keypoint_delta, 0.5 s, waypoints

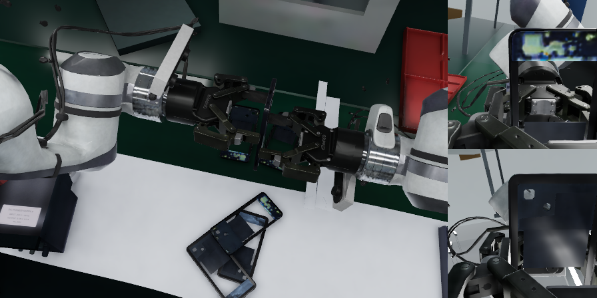R 70 629 354, -97 0 23, -22 -18 -96, 77. L 69 588 363, 97 0 -24, -23 -18 -96, 88. Camera 947, 0 89 46, 100 0 0

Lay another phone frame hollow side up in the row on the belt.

R500500500491494462509508538 L500500500510508541490492460
